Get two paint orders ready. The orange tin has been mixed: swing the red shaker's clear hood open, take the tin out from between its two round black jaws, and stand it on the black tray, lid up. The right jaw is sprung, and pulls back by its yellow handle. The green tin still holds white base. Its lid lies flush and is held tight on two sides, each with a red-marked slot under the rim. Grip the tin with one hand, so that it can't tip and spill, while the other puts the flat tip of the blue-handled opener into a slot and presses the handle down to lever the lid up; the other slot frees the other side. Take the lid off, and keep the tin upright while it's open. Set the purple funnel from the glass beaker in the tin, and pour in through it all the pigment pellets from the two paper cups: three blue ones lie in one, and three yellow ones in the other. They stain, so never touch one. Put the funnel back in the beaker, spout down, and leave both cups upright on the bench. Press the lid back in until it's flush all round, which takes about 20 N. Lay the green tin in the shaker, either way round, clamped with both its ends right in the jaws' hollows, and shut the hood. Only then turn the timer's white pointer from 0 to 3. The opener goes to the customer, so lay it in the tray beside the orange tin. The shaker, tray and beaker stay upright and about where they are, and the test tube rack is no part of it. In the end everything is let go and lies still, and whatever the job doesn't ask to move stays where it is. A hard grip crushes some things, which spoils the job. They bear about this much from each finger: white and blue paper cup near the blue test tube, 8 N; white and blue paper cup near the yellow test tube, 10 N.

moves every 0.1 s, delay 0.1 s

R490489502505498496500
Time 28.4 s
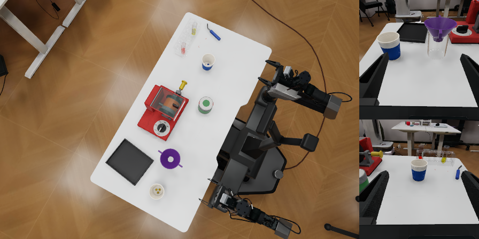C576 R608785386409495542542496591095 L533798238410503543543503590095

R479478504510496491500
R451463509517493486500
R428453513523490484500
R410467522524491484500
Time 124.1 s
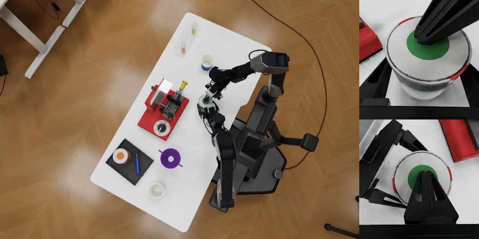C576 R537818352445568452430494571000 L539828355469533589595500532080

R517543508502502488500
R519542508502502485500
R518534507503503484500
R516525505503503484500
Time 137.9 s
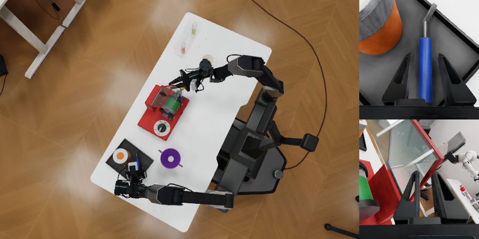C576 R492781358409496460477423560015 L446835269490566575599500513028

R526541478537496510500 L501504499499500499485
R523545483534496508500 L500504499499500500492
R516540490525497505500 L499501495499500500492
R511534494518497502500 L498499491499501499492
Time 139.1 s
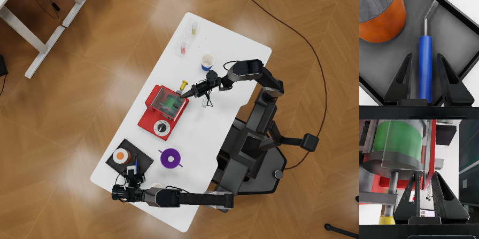C576 R505804352410507457495400492014 L444836264493566574600500510032

R523496511497500498500 L500472498500496497500
R525493512497500498500 L499463501500492495500
R516490507 L503469514498480486500
R507491504 L506479526497470478500
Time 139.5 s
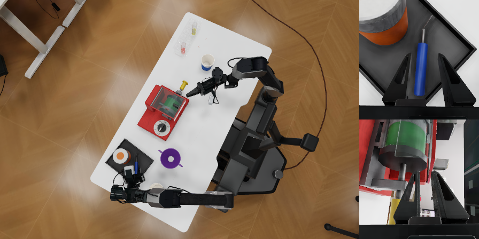C576 R514803356410510457492400495014 L444825264489568572595487527034

R503496500 L514484537497469476500
R502497500 L516486537497469475500
R502497500 L519484536497469475500
R502497500 L523482538498469475500
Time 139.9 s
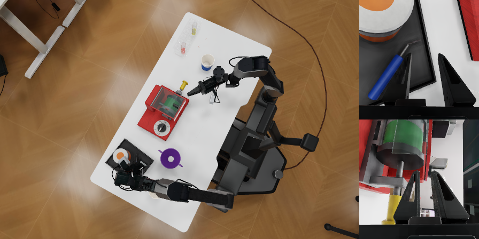C576 R514803356410510457492400495014 L449819278484577562560457568034

R501497500 L529480540498469475500
R501497500 L534479540498470475500
R500498500 L534481539498470474500
L533483537499469475500
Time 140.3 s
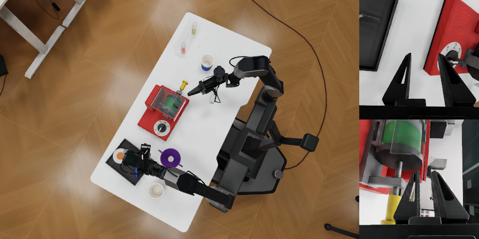C576 R514803356411509456492400495014 L459813291488583554510447584034

L529490533499469475500
L528495529499469475500
L523501526500468476500
L521507524500468475500
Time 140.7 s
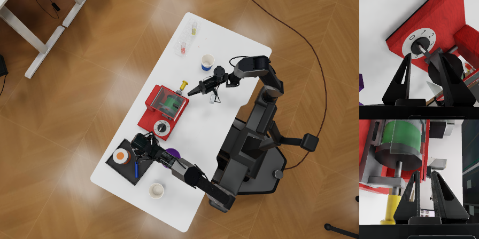C576 R514803356411509456492400495014 L471809305496587549444457571034

L518512521500472478500
L515515520500477481500
L510520518500487489500
L505526516500496496500
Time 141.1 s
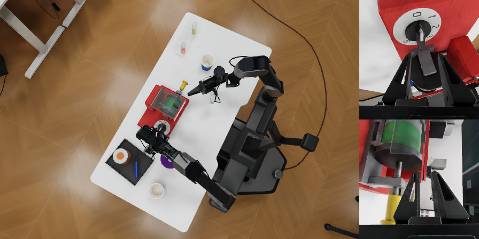C576 R514803356411509456492400495014 L477814313501587549415475547034

L502519509
L502509502
L500502500
hold
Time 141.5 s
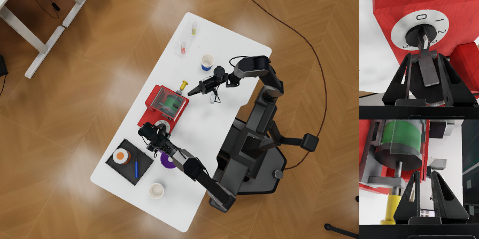C576 R514803356411509456492400495014 L478819315503587549415477546034

hold
L499507503
L500513507
L501516508
L502517506
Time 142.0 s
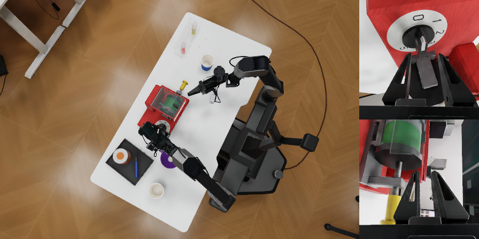C576 R514803356411509456492400495014 L477820317502587550415476546034

L501513504
L500509503
L500505502499500500474
L500503500499500500474
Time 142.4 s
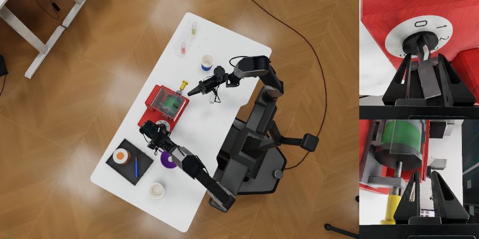C576 R514803356411509456492400495014 L478824318503587549415476546028

L500502500499500500486
L499501500500500500494
L500501500500508505494
L499501500500516509494
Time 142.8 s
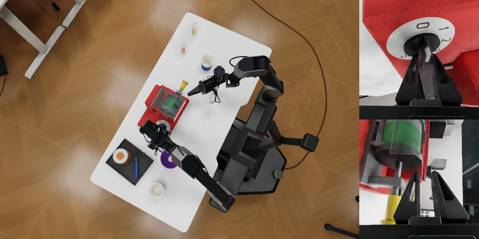C576 R514803356411509456492400495014 L478825318503587549417475550015

L499500501500528516490
L499501500500536521490
L499501500501539523490
L498501501501539524490
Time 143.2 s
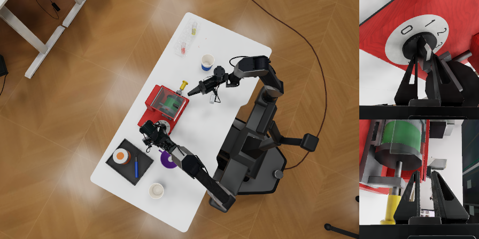C576 R514803356411509456492400495014 L479824318503588548460457581017

L498501501501539523490
L498501502501539523490
L498502502501539523490
L498502502502539523490
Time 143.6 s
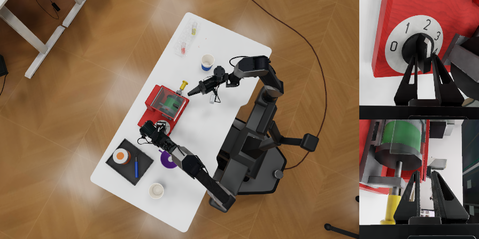C576 R514803356411509456492400495014 L479824318501588548527454585017

L498502503502540523490
L498502503502539523490
L498503503501537521490
L499503503501535520490
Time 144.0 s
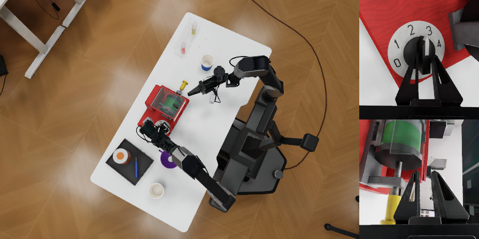C576 R514803356411509456492400495014 L479823318500587549581471551014

L500505503501525514490
L500505503501515508490
L499504503500507504523
L499505503500502501524
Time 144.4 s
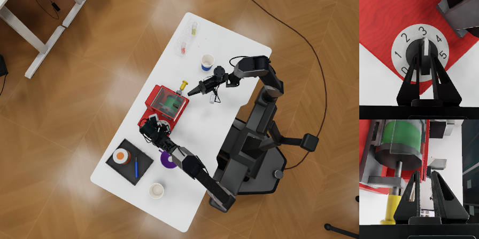C576 R514803356411509456492400495014 L479824318500587550595484528018

L501505502500500499518
L501501500
L500499500
hold
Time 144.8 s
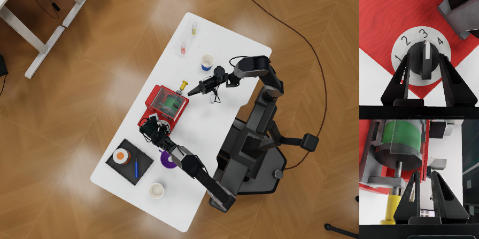C576 R514803356411509456492400495014 L478825319500587550595484528036

hold
hold
hold
R504495502500500500511 L501493495
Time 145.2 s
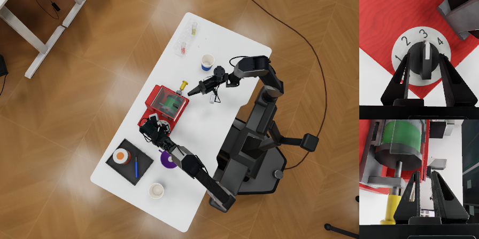C576 R514803356411509456492400495014 L478825319500587550595484528036

R508491503500500500511 L501485491
R510487505500500501519 L499470484501500500515
R510487505500500500514 L496458478501499501515
R510489505500501500520 L495458477501498501517
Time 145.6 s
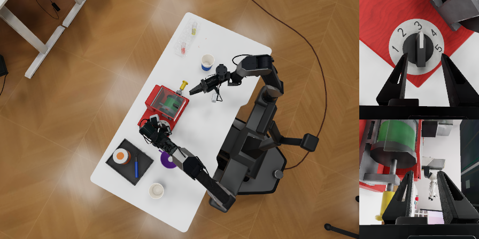C576 R517799357411508456493400495033 L480819315502587549595482527046

R510488505500501500514 L496464481501498501510
R507493503500500500507 L497476487501498501505
R503496502 L497484491
L498492495
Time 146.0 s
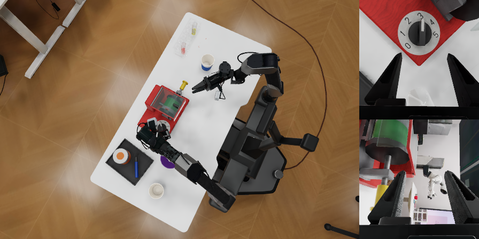C576 R520795359410508456494400495050 L479807309501587549594483529059

L498496498
L498498499
L498498498
L499498498
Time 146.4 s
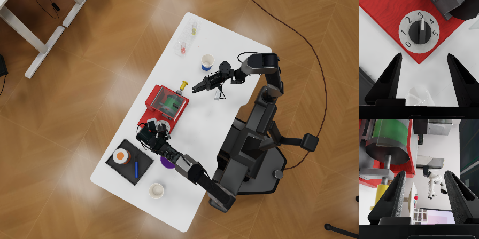C576 R520795359410508456493400495050 L479806308500587550594483529059

L499499498
L499499499
hold
hold
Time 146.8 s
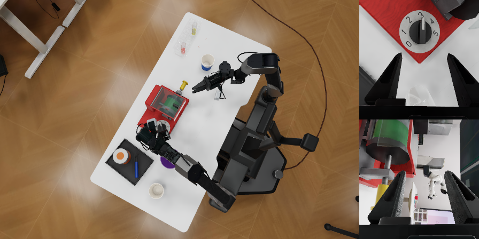C576 R520796359410508456493400495050 L479806308500587550594483529059

hold
hold
hold
hold
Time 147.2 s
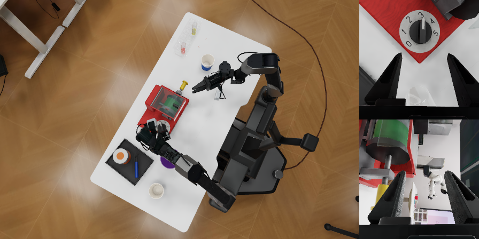C576 R520796359410508456493400496050 L479806308500587550594483529059

hold
hold
hold
hold
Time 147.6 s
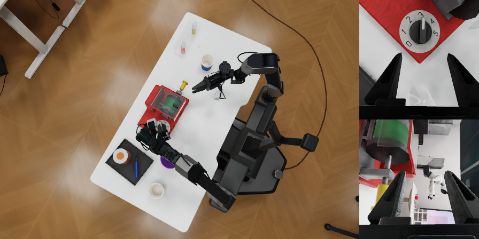C576 R520796359410508456493400496050 L479806308500587550594483529059

hold
hold
hold
hold
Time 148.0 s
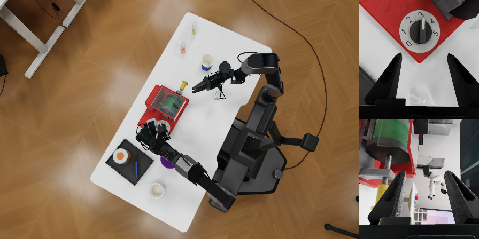C576 R520796359410508456493400496050 L479806308500587550594483529059

done
